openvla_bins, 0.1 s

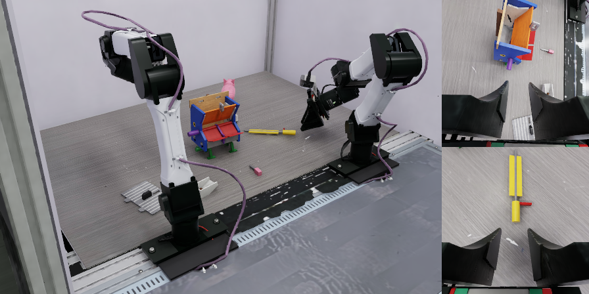R 271 -78 1520, -83 38 40, 17 -50 85, 43. L -134 -128 1306, 74 25 62, 61 15 -78, 35. Camera 745, 0 -86 -50

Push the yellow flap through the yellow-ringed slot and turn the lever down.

126 126 130 127 127 130 121 128 128 128 128 128 128 101
